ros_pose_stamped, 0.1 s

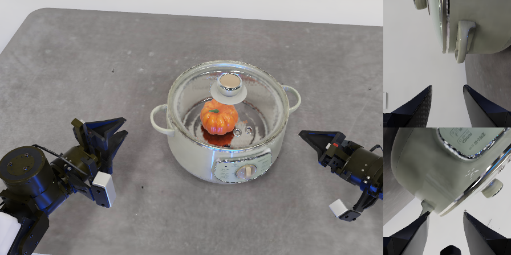R 334 -165 137, 71 65 -26, -28 61 74, 35. L 321 177 143, 85 -52 -7, -4 6 -100, 34. Camera -40 16 623, 61 5 -79, 8 -100 0
right_pose: {position: {x: 0.3343, y: -0.1653, z: 0.1368}, orientation: {x: 0.055, y: 0.793, z: 0.441, w: 0.418}}
right_gripper: {position: 0.0347}
left_pose: {position: {x: 0.3213, y: 0.1767, z: 0.1428}, orientation: {x: -0.349, y: 0.642, z: -0.590, w: 0.344}}
left_gripper: {position: 0.0343}

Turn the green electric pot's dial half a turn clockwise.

right_pose: {position: {x: 0.3119, y: -0.1545, z: 0.1334}, orientation: {x: 0.015, y: 0.808, z: 0.362, w: 0.465}}
right_gripper: {position: 0.0351}
left_pose: {position: {x: 0.3193, y: 0.1748, z: 0.1424}, orientation: {x: -0.346, y: 0.646, z: -0.589, w: 0.342}}
left_gripper: {position: 0.0351}
